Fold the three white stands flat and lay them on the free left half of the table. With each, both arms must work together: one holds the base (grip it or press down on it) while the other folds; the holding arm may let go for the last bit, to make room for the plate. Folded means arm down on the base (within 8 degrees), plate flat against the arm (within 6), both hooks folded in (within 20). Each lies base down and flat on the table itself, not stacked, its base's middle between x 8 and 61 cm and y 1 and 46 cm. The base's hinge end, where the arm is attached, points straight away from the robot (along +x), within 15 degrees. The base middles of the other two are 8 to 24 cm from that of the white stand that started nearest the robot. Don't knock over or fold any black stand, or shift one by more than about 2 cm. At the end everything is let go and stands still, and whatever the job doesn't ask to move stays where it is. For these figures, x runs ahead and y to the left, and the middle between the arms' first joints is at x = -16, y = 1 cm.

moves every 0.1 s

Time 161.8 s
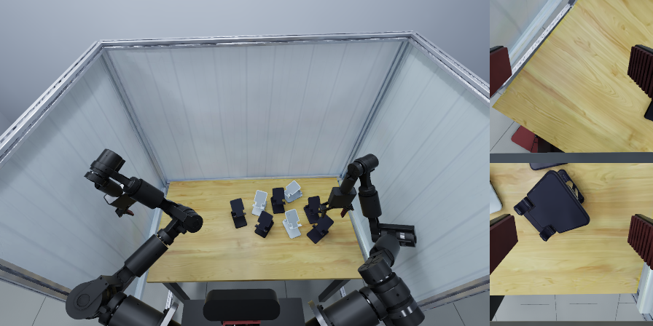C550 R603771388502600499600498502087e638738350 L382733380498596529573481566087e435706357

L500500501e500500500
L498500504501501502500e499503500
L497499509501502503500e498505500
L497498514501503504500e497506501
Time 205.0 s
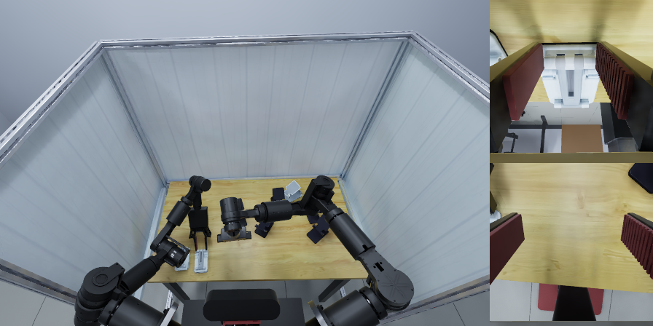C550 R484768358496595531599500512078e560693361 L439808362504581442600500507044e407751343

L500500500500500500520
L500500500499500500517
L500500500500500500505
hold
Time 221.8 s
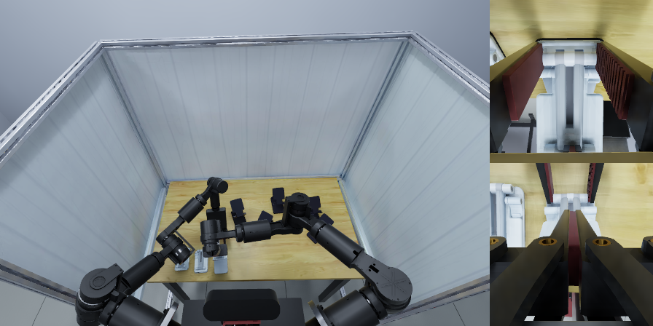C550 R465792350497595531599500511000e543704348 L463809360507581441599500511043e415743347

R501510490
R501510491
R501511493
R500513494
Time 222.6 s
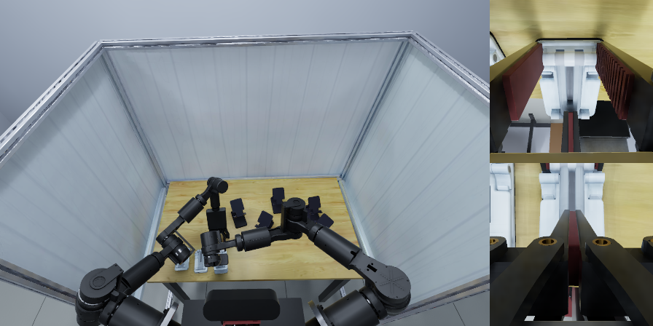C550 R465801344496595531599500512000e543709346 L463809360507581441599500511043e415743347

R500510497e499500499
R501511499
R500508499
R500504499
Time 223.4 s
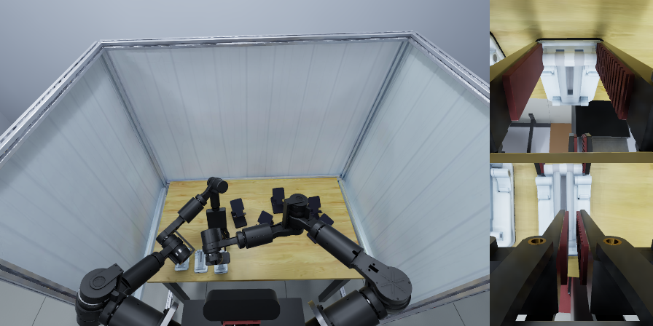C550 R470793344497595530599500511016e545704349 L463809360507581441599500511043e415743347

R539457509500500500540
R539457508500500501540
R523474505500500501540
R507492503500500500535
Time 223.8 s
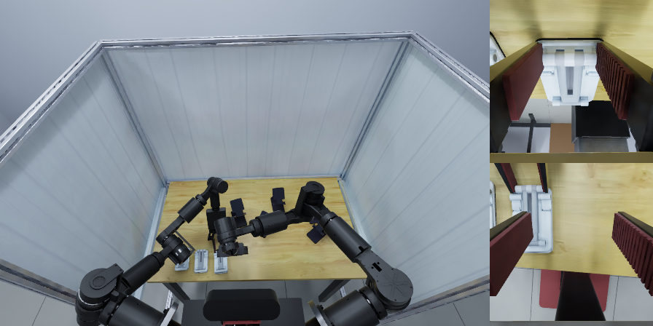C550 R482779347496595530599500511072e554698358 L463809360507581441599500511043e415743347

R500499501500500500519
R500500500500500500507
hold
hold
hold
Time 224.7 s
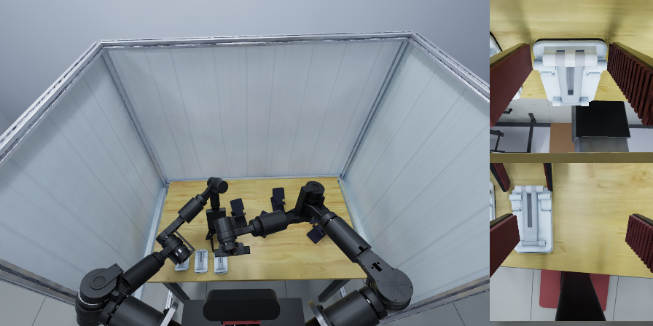C550 R482779347497595530599500511084e555698358 L463809360507581441599500511061e415743347

hold
hold
hold
L498482513500500500524
L497464527500500500524
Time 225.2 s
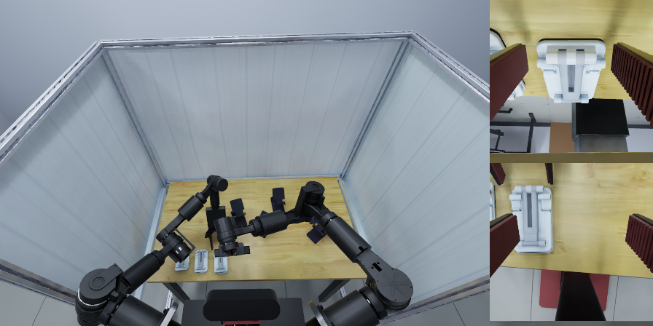C550 R482779347497595530599500511084e555698358 L463805363506581441599501512074e415739349

L498455534500500500518
L498454533500500500505
L499472520
L500490507
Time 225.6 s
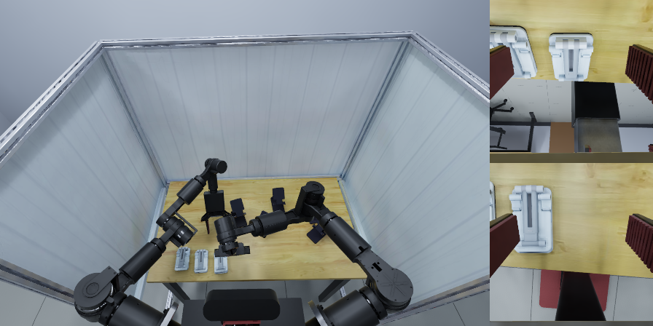C550 R482779347497595530599500511084e555698358 L461791374507581442599500512085e418724357

hold
hold
hold
hold
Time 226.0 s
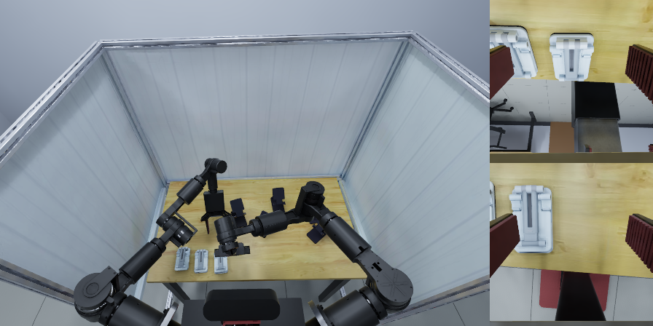C550 R482779347497595530599500511084e555698358 L461791374507581442599501512085e418724357

hold
hold
hold
hold
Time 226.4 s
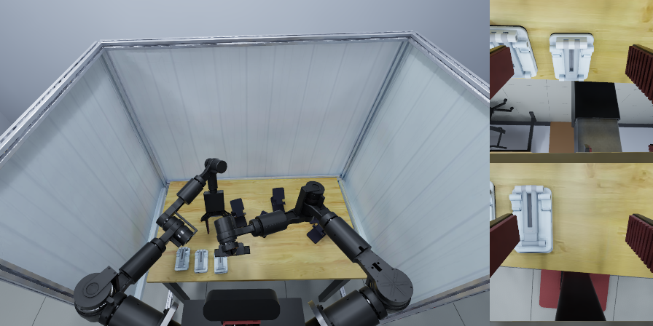C550 R482779347497595530599500511084e555698358 L461791374507581442599501512085e418724357

hold
hold
hold
hold
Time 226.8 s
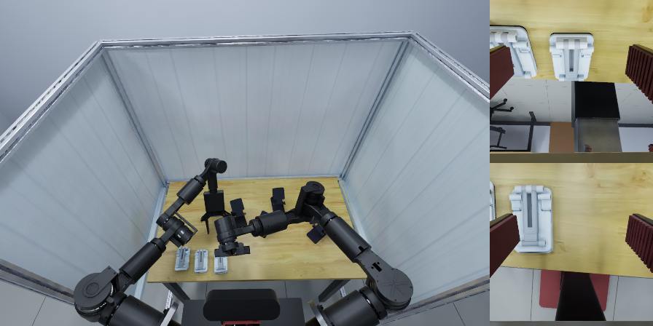C550 R482779347497595530599500511084e555698358 L461791374507581442599501512085e418724357

done
